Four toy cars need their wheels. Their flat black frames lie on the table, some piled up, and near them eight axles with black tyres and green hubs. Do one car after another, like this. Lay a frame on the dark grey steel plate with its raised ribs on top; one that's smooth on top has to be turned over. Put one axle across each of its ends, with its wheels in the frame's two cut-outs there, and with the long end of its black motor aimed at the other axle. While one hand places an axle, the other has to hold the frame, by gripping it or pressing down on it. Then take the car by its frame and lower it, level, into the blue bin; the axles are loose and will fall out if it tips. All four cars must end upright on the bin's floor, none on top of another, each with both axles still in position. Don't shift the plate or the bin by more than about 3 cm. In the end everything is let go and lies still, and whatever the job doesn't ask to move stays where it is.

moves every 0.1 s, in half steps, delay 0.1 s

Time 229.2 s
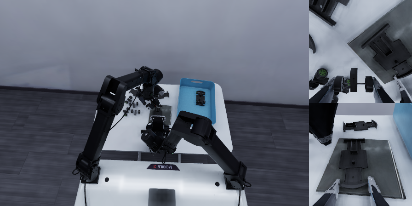C557 R510733371504541591600499496043 L496726389494600495573501432050

L533496468503452496490
L533498468501452496490
L533498470501450496490
L533500470500450498490
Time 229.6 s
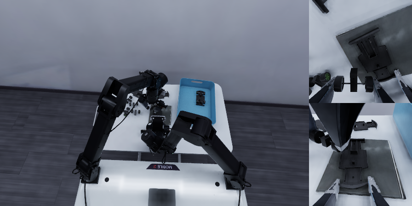C557 R510733371504541591600499496043 L503726382497600495591501459050

L531502469500452498490
L530502471502456498490
L520500482502470498490
L515500487502476498490
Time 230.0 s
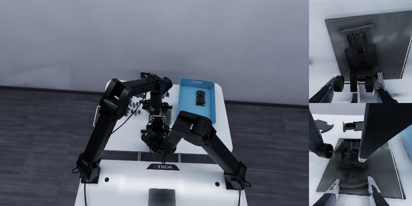C557 R510733371504541591600499496043 L508726377498600495598501480050

L513504486500476498490
L510504490500482498490
L510506490500486498490
L509506494500488498490
